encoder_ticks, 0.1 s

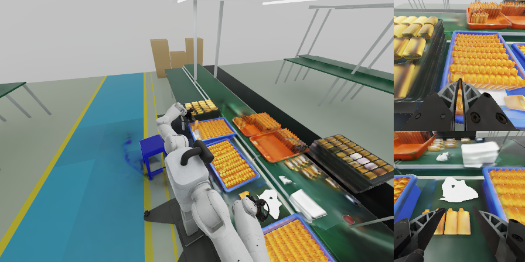R joints -60 -3 23 -141 97 2 -58, 367 -255 110, 71 -6 -70, -11 -99 -3, 65. L joints 114 -12 -116 -48 -44 20 -59, 374 696 164, 70 -9 -71, -13 -99 1, 5. Camera -131 -337 1024, 34 67 -67, 89 -45 0
1370,2009,2308,443,3156,2066,1388,65,3348,1916,734,1506,1542,2273,1377,5

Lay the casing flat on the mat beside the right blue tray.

1356,2009,2294,435,3091,2024,1388,66,3376,1919,681,1496,1562,2292,1363,0
